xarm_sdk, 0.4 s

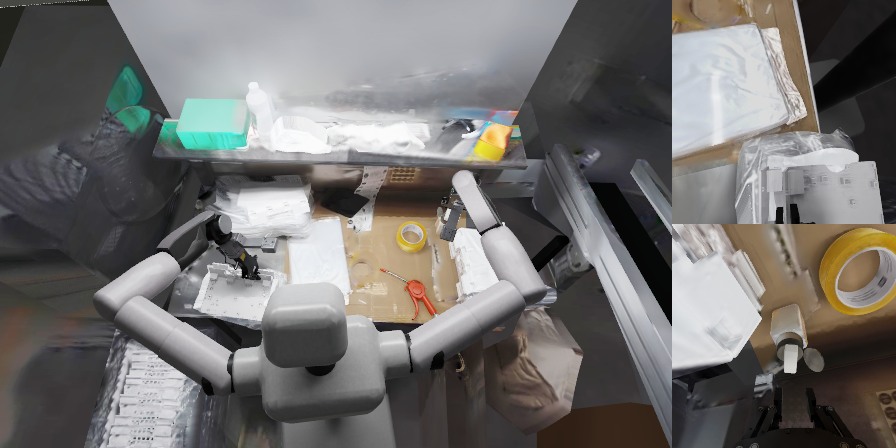R 506 -484 180, 30 -15 -94, 47 88 1, 24. L 356 206 112, -26 -29 -92, -95 25 19, 7. Camera -150 -37 1337, 48 -3 -88, -10 -99 -2
right.set_servo_cartesian([506.0, -484.0, 180.2, 179.5, 19.9, 151.8])
right.set_gripper_position(292)
left.set_servo_cartesian([355.6, 205.6, 112.2, 168.1, -19.9, -100.5])
left.set_gripper_position(83)

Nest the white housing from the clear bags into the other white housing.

right.set_servo_cartesian([506.0, -484.1, 180.1, 179.4, 20.0, 151.8])
right.set_gripper_position(304)
left.set_servo_cartesian([357.0, 204.8, 100.1, 167.9, -19.9, -100.4])
left.set_gripper_position(0)
